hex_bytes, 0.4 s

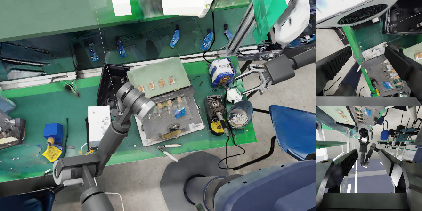R 302 930 326, -92 10 -37, 38 11 -92, 52. L -123 1042 209, -9 99 -7, 16 8 98, 74. Camera 1226, 0 97 26, 100 0 0

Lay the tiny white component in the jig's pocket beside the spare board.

80080080080080080046974B6CAB4B8DB7624DC02B
